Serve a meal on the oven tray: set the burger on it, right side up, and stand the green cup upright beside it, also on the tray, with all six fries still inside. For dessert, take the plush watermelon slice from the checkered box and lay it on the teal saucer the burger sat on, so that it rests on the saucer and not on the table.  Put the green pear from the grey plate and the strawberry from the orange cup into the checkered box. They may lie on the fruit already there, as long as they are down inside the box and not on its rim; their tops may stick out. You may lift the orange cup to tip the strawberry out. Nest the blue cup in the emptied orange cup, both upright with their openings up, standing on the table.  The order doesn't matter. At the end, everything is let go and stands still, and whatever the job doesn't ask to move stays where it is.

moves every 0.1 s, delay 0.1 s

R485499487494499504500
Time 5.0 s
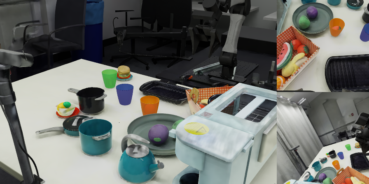C524 R571600569455570444422501563074

R471497475487498507500
R458510465485496508500
R450530462486493507500
R447549460489490505500
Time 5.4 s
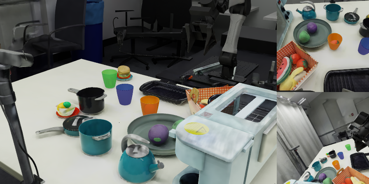C524 R562597563450558435422502563074

R446553460489487506500
R443546460486485510500
R441540460484484513500
R443537463485484515500
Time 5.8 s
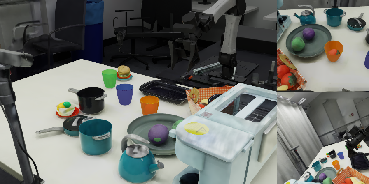C524 R544613553453549427418505557074

R446537466486483516500
R456536472489484513500
R461531477491485511500
R471520482494488508500
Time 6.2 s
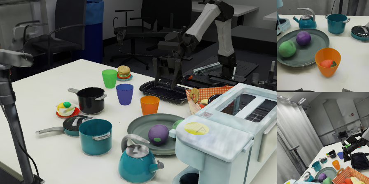C524 R527629545458537417411503546074

R479516487496490506500
R490511492497492504500
R497512496499494502500
R501513499500496500500
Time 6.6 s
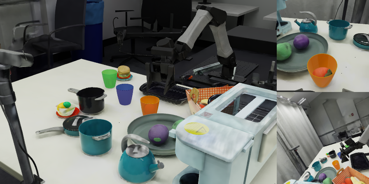C524 R520631541462530412408500539074

R501514500501497499500
R501515501501498498500
R501515501501498498500
R500514501
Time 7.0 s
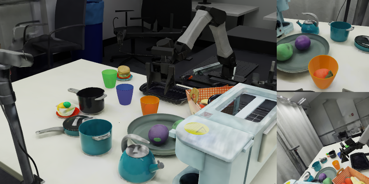C524 R520631540464529411407499538074

R500510502
R500504501
hold
hold
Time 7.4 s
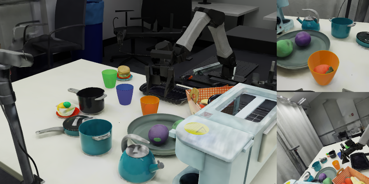C524 R520635541465531411407500537074

hold
R498503491500499501500
R495507482499498502500
R492516473500498501500
R491524470501498499500
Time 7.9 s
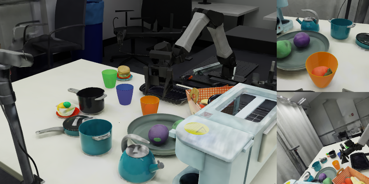C524 R518636539465530411407499536074

R495522469
R497517471
R498511475
R496508478
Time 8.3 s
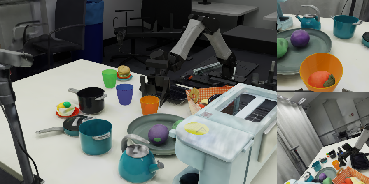C524 R515642531468530410406499533074

R496508482501502498500
R498511485502503498500
R500512490502503497500
R503511494502503496500
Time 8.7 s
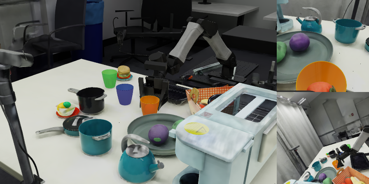C524 R513642525469528409405498531074

R503509496502503496500
R503507496502504496500
R503507496502504496500
R503507496502503496500
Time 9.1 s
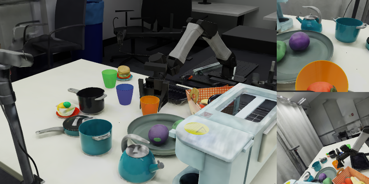C524 R513643525469528409405498532074

R502501497501502498478
R501495499501502499478
R500490501500502500483
R500485501499501501484
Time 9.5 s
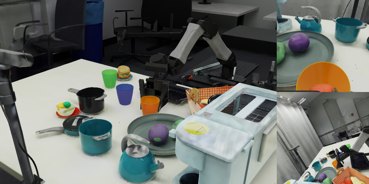C524 R513643523468528410406499533068

R500482501499501501484
R500479501499501502484
R500479501
R500479501
R500479501
R500479501
R500479501
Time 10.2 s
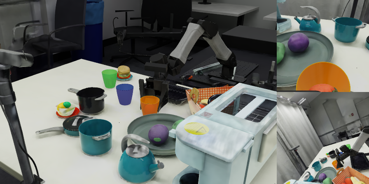C524 R513643524467529410406499534068

R500481500
R501488500
R501498500
R502505500
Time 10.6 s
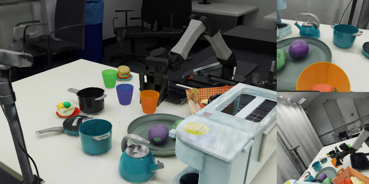C524 R513636524466526410406497535068

R502507501
R502507501
R501507501
R501507501
R501507501
R501506501
R501506501
R501506501
R502485499498500502490
R502463498496499504490
R511442494494498501490
R520420491492497498490
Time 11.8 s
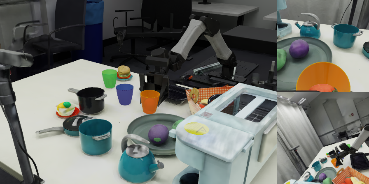C524 R513636524466526410406498535068

R540412487493496488490
R556414484495495477490
R569428485499494466490
R577442489504494457490
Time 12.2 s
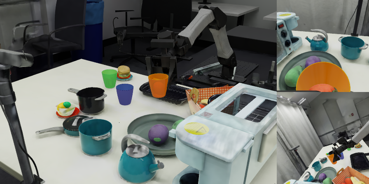C524 R524614520471525408406509532068

R584460497508495451490
R588471503512496447490
R589486510515498446490
R588494513517499446490
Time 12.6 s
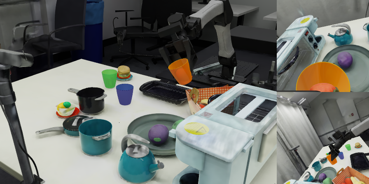C524 R547601516488540409416545530068

R582512515519501448490
R577524514520503450490
R566527513519505453490
R559530513520507455490
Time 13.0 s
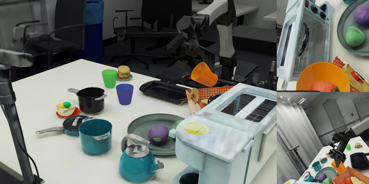C524 R570607518510557418445571543068

R542520508521511455490
R528512501521514456490
R511508495522517456490
R500505491522519458490
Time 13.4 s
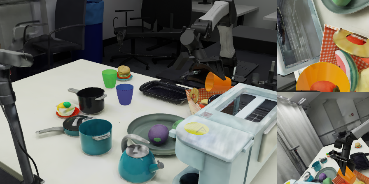C524 R582614521526566429480575563068

R495500490522520460490
R495495491521519463490
R494494493519517466490
R493496495518516469490
